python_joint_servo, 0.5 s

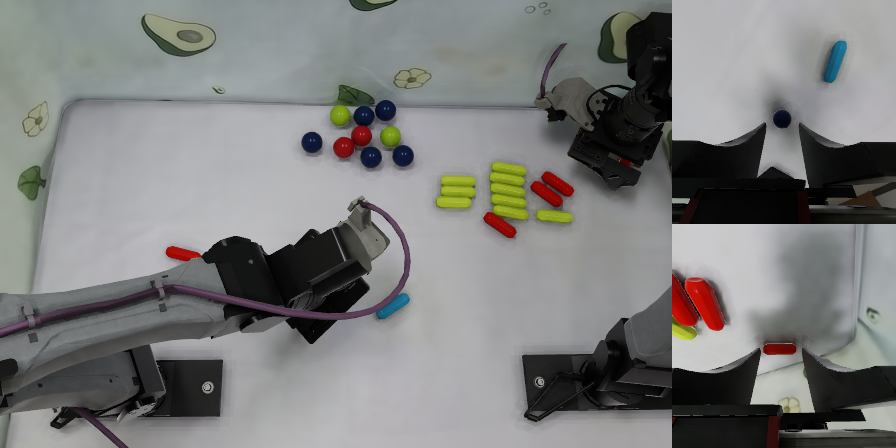R joints -7 107 68 -49 1 -67, 317 -383 22, 4 -2 -100, 86 -50 5, 66. L joints -67 75 40 -32 -7 -16, 109 82 47, 26 -32 -91, -76 -65 1, 52. Camera -52 54 819, 33 -1 -94, -1 -100 0
right.servo_j([-0.117, 1.866, 1.195, -0.853, 0.011, -1.164])
right.gripper.move(0.066)
left.servo_j([-1.163, 1.308, 0.704, -0.559, -0.119, -0.282])
left.gripper.move(0.052)

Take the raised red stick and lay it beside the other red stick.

right.servo_j([-0.118, 1.867, 1.194, -0.851, 0.011, -1.164])
right.gripper.move(0.011)
left.servo_j([-1.045, 1.346, 0.942, -0.741, 0.027, -0.272])
